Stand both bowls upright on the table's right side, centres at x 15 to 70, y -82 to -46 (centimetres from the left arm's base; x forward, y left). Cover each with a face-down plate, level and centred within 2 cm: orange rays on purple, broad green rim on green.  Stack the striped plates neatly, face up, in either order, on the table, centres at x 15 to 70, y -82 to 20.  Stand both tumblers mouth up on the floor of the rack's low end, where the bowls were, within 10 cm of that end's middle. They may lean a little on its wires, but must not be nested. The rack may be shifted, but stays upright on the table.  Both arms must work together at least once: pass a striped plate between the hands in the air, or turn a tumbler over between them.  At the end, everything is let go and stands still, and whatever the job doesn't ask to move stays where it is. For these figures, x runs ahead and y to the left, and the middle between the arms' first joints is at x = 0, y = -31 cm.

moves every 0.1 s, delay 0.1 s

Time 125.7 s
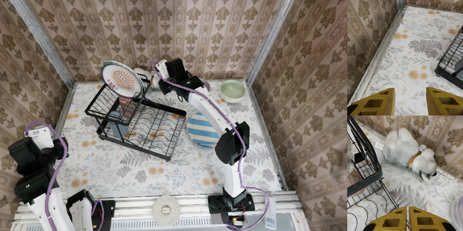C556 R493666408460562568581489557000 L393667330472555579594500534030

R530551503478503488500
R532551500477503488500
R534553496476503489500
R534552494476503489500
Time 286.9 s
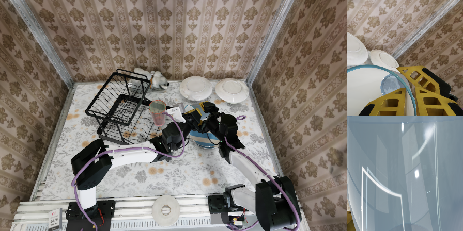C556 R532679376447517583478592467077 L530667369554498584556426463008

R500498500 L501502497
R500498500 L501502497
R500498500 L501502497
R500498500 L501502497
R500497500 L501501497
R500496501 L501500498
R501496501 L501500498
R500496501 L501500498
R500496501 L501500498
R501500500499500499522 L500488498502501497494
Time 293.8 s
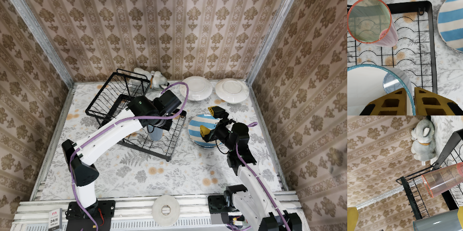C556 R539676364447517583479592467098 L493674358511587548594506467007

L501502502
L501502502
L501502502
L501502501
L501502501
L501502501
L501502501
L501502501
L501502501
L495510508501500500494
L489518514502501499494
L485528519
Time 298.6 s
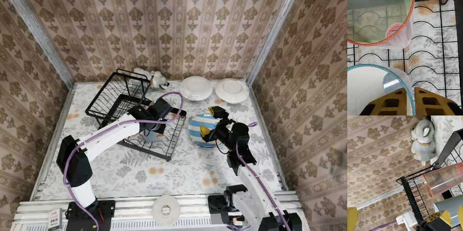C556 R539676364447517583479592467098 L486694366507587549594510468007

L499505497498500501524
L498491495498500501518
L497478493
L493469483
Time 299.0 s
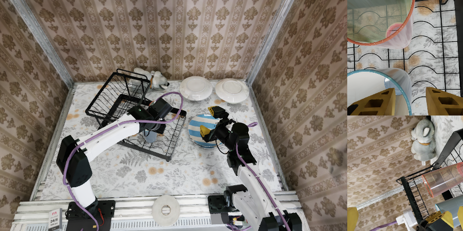C556 R539676364447517583479592467098 L486694365507587549594510468030

L489464473499499502500
L485475458497499504500
L485485453497499506500
L483495456497499507500
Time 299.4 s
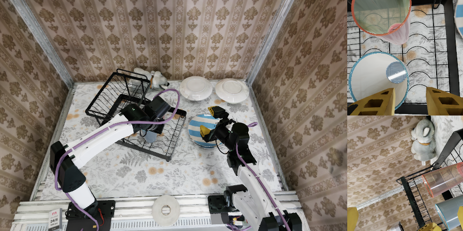C556 R539676364447517583479592467098 L485683358511586550594507468030

L482505469496498509500
L482508474496497509500
L484507478497497509500
L485506477498498508500
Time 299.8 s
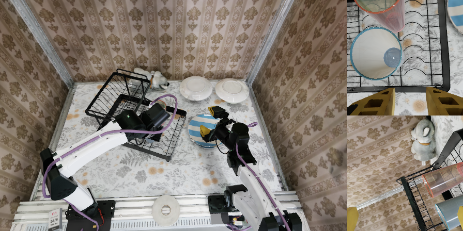C556 R539676364447517583479592467098 L484680349511587549594506468030

L486503479499499508500
L486503483499498508500
L487505487499498508500
L490506493499499507500
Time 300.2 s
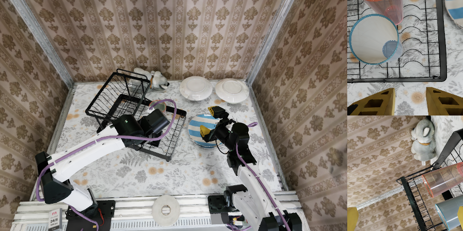C556 R539676364447517583479592467098 L483678343511587549595506468030

L493505497499499506500
L495504500500500505500
L497503501500500504500
L497503501500500505500
L497503501500500505500
L497503501500500504500
L497503501500500504500
L497503501500500505500
L497503501500500505500
L497503501500500505500
L497503501500500505500
L497503501500500505500
L498503501500500504500
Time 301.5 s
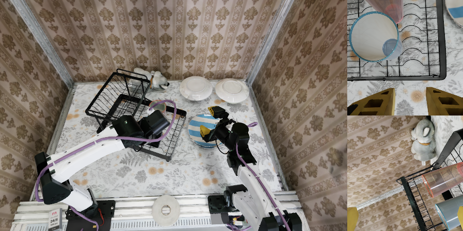C556 R539676364447517583479592467098 L483678343510587549595507468030

L498504501500500504500
L499505501499501504500
L499505500499501504500
L500505500499501503500
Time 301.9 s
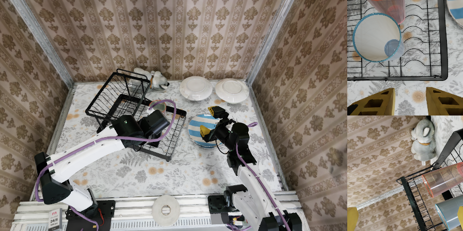C556 R539676364447517583479592467098 L482678343509586550595508469030

L500505500499501503500
L500505500499500503500
L500505500499501503500
L500505500499501503500
L500505500499501503500
L500505500499500503500
L500505500499501503500
L500505500
L500504500
L500504500
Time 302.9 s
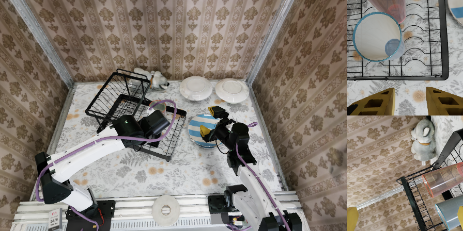C556 R539676364447517583479592467098 L482678343509586549595508469030

done
